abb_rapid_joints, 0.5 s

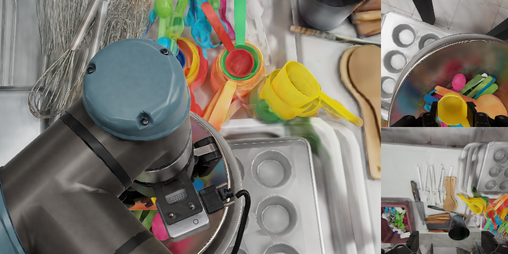R joints 45 -127 109 -94 -70 -42, 374 -360 423, 49 0 -87, -2 100 -1, 88. L joints 42 -85 104 -108 -92 -67, 426 11 189, -3 -1 -100, -33 95 0, 44. Camera 278 -19 864, 32 -1 -95, -6 -100 -1
T_ROB_R: MoveAbsJ [45.2,-126.8,109.4,-94.1,-69.6,-42.2], vmax, fine, tool0;
T_ROB_R: g_MoveTo 87.6;
T_ROB_L: MoveAbsJ [41.6,-85.5,104.4,-108.5,-91.6,-67.4], vmax, fine, tool0;
T_ROB_L: g_MoveTo 44.3;

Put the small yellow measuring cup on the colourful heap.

T_ROB_L: MoveAbsJ [40.6,-83.4,92.9,-101.8,-85.9,-61.6], vmax, fine, tool0;
T_ROB_L: g_MoveTo 4.4;
